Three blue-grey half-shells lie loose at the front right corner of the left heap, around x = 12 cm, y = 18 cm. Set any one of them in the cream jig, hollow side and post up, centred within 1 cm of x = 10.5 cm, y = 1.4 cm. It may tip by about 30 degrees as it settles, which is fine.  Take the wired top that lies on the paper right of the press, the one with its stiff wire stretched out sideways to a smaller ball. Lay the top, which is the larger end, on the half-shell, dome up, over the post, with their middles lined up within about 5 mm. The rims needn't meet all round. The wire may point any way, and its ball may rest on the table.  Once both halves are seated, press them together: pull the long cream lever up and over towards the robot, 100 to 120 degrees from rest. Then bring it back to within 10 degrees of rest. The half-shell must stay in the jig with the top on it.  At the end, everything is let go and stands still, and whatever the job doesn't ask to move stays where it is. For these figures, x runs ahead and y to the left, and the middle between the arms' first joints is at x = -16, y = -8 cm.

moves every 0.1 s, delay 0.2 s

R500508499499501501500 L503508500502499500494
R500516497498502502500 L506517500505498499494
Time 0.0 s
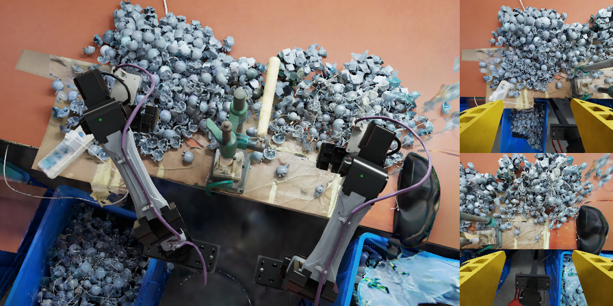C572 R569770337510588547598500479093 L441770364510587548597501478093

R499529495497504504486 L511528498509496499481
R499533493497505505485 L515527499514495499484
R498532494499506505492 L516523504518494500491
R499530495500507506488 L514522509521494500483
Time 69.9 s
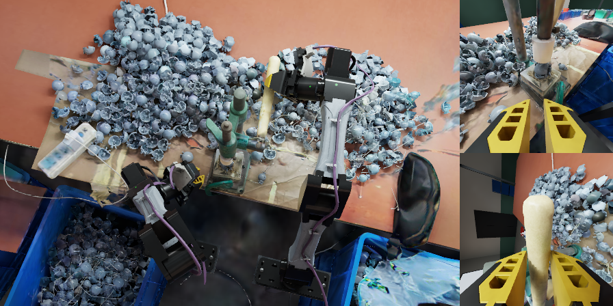C572 R525775388419544538552584514029 L481827341578538550555498416015

R492458480529497495500
R491461477529497495500
R490464475528497495500
R490468473527497495500
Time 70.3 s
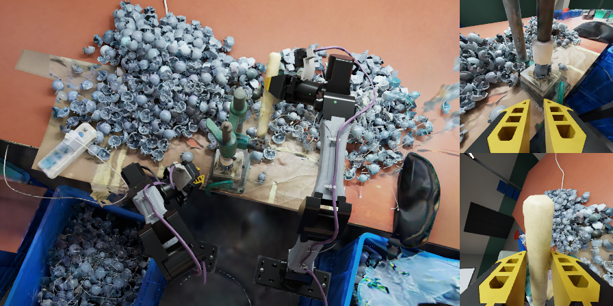C572 R524764383421537550557574536029 L481827341578538550555498416015

R490471472527497495500
R489474470526497495500
R489477469526497495500
R489480468525497495500
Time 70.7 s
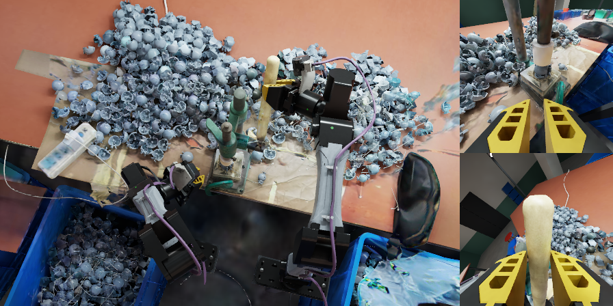C572 R522755375423526559562555556029 L481827341578538550555498416015

R489483468525497495500
R488486468525497494500
R488489467525498494500
R488492467525498494500
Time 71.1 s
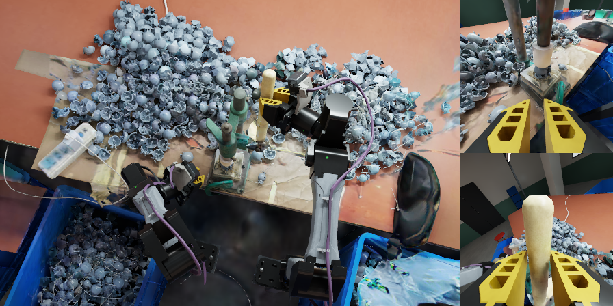C572 R519748364424514564564532569029 L481827341578538550555498416015

R488494467526498494500
R488497468525498495500
R488500468525498495500
R488503468525498494500
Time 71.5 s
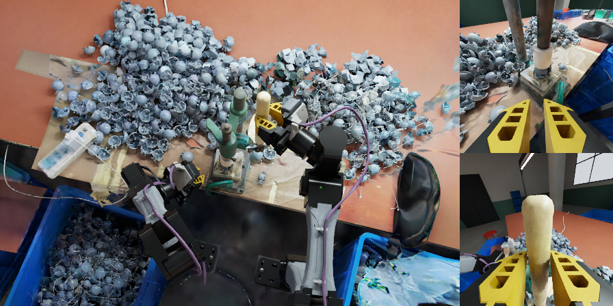C572 R517746352425501566566506575029 L481827341578538550555498416015

R489504471524498495500
R491504480517498496500
R492505484514498496500
R492505487513498497500
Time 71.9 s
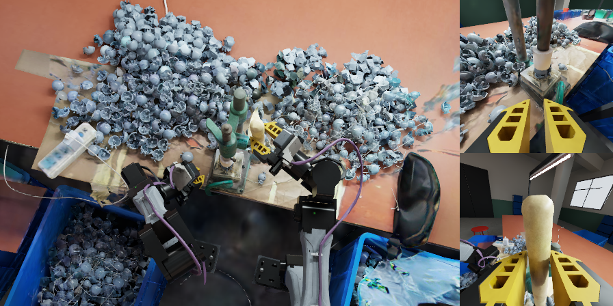C572 R514746341424488564565481573029 L481827341578538550555498416015

R492506486513498497500
R493506488512498497500
R494505492509498497500
R494504494508498498500
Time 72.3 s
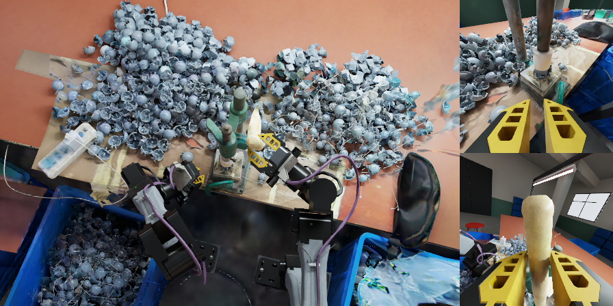C572 R513748336424482562564470570029 L481827341578538550555498416015

R494505494507498498500
R494505494508498497500
R494505494508498497500
R494505495507498498500
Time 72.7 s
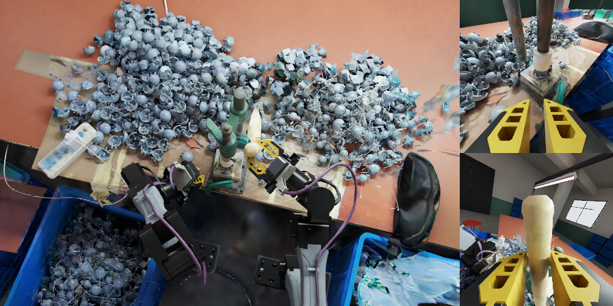C572 R512749333423479561564463568029 L481827341578538550555498416015

R495504497505498498500
R495503500503498498500
R495502501502498499500
R496502501502498499500
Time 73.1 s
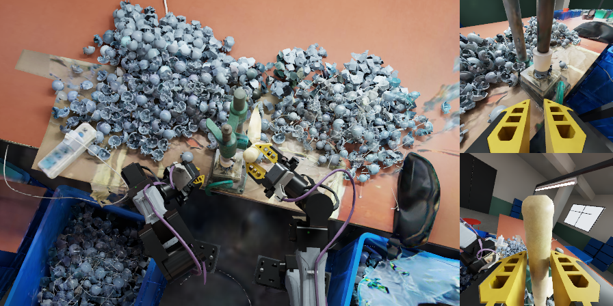C572 R512750332423477560563459566029 L481827341578538550555498416015

R496502501502498499500
R495502501502498499500
R495502501
R496502502
R497499507497498500500
R498497513493498501500
R500493522486498502500
R502487530479498504500
R503487535475498505500
R504490536475498505500
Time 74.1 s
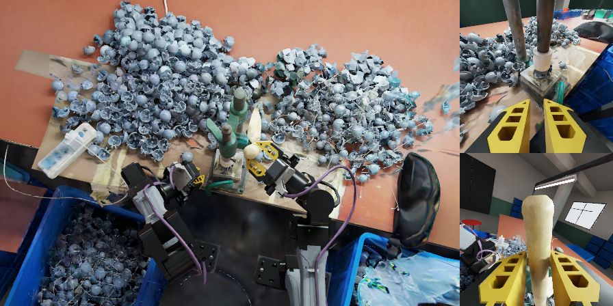C572 R512749334424480561564465568029 L481827341578538550555498416015

R503493535475498505500
R503498537474498505500
R503501537474498505500
R503503537474498506500
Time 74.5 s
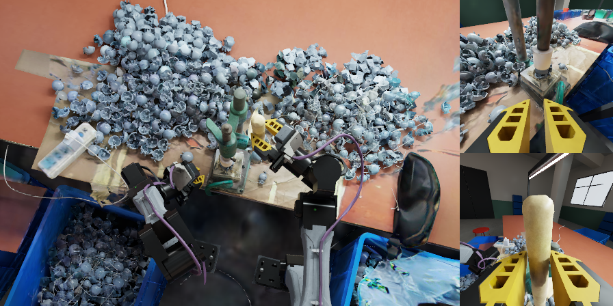C572 R515746345425492565566490575029 L481827341578538550555498416015

R503506536474498506500
R503508535474498506500
R503511535474498506500
R503513535474498506500
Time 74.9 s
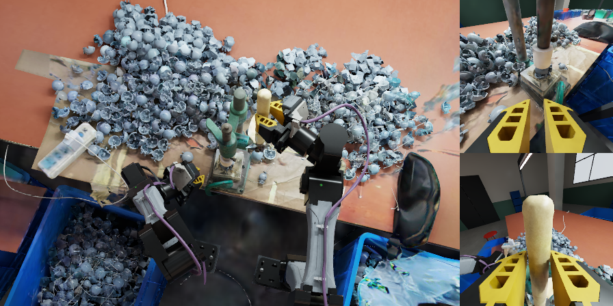C572 R518746356425505566566514574029 L481827341578538550555498416015

R503515534473498506500
R503517533473498506500
R502520531473498507500
R502521529474498507500
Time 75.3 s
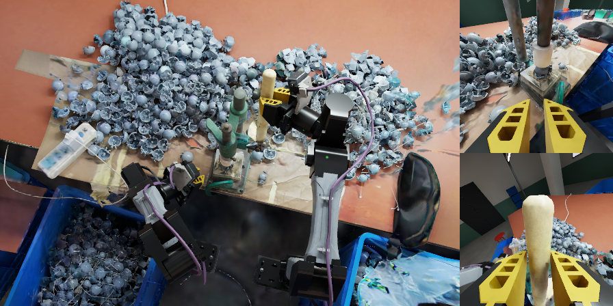C572 R520749367424517563564538567029 L481827341578538550555498416015

R502523527474498507500
R501525526473498507500
R501527524473498507500
R501529522473498507500
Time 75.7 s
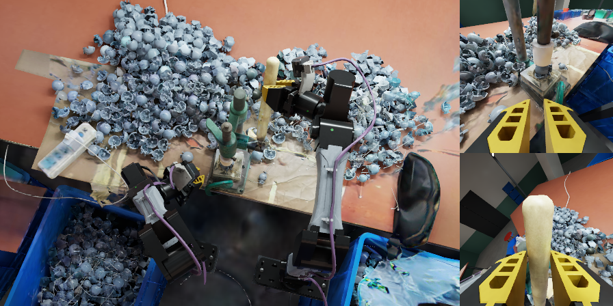C572 R522756376423528557561558554029 L481827341578538550555498416015

R500530520473498508500
R500531518473498508500
R499533515473499508500
R499534514472499508500
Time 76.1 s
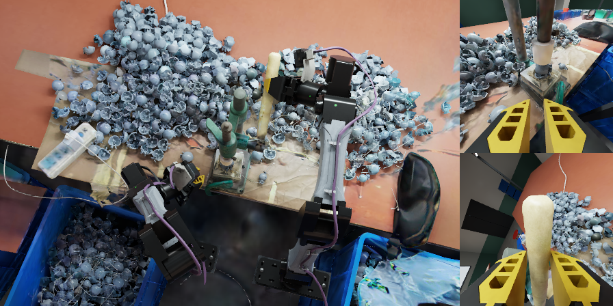C572 R524764383420537548556574536029 L481827341578538550555498416015

R498530510476499507500
R498527507478499507500
R497516504486499505530
R496509502491499504530
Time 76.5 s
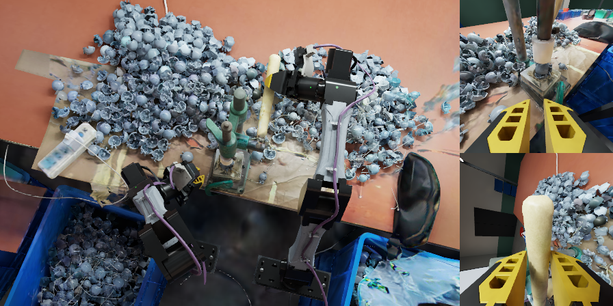C572 R525773388418543538552584516029 L481827341578538550555498416015

R497506501494499503518
R500509502494499502500
R502511503494500501500
R502511503494500501500
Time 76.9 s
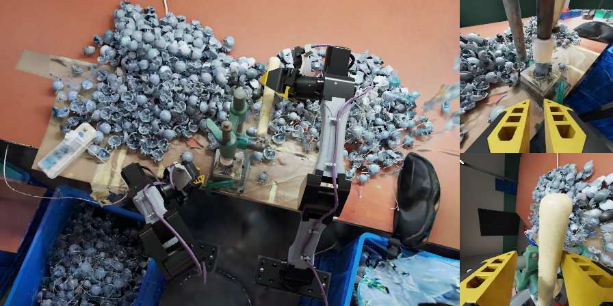C572 R524774388416542535549586513057 L481827341578538550555498416015

R507510502494500501500
R511509500495500501500
R517509498495500501500
R518508496496500501500
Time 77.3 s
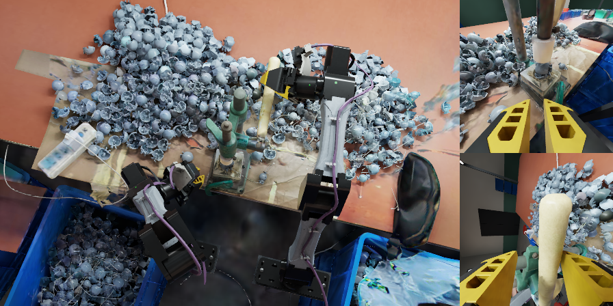C572 R524774388416542535549587512058 L481827341578538550555498416015

R520507497496500501500
R520509498496500501500
R518512500496500501500
R514517501494500500500
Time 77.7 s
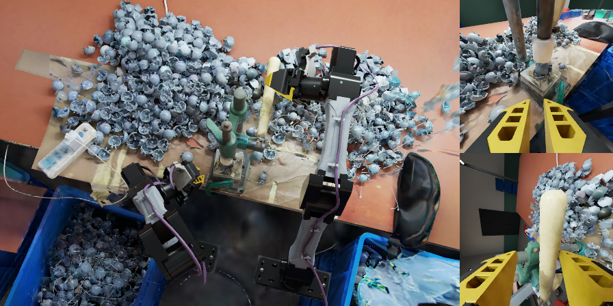C572 R527771386416542535548587512058 L481827341578538550555498416015

R514520502493500500500
R516520502494500500500
R518519502494500500500
R517518502494501500500
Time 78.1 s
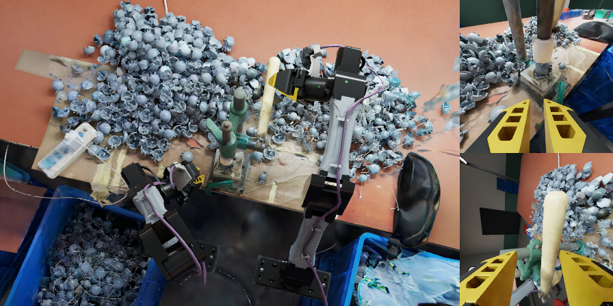C572 R528770385416541534548587514058 L481827341578538550555498416015

R514519503494501500500
R510519502494500500500
R509519503494500500500
R509519503494501500500
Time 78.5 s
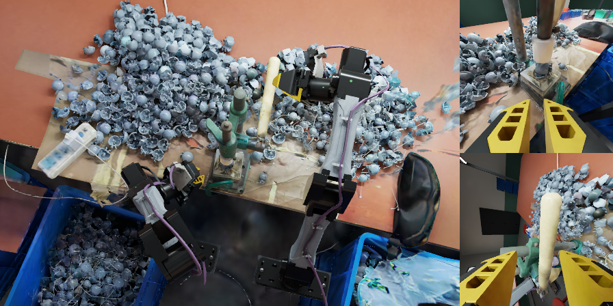C572 R531770385416541535548587514058 L481827341578538550555498416015

R510519504494501500500
R510520505494501501500
R509520505494501501500
R509520505494501500500
R510520505494501500500
R510520505494501500500
R510520505494501500500
R510520505494501500500
R510520505494501500500
R509518504495501500500
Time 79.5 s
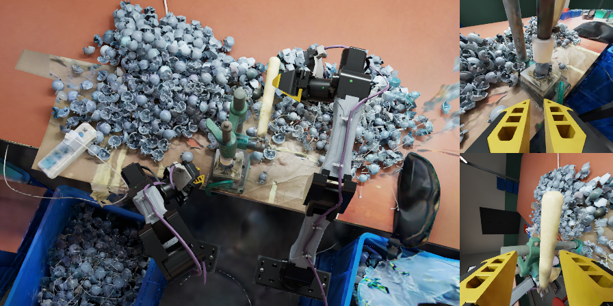C572 R531770384415541534548587514058 L481827341578538550555498416015

R506512502496501500500
R502504500
hold
hold
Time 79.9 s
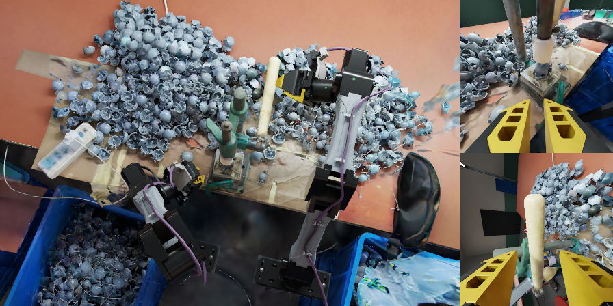C572 R533774386415542533547588509058 L481827341578538550555498416015

hold
hold
hold
hold
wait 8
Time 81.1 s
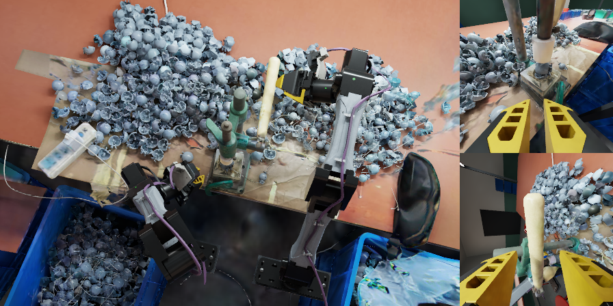C572 R533774385416542533547588509058 L481827341578538550555498416015

hold
hold
hold
hold
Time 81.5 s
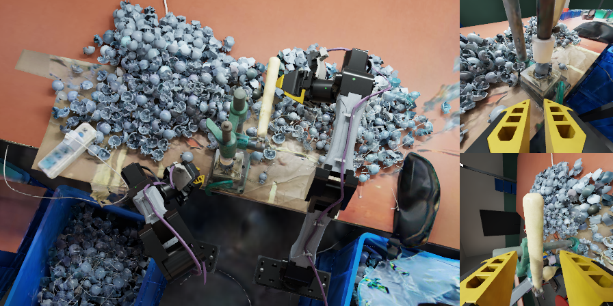C572 R533775385416542533547588509058 L481827341578538550555498416015

done
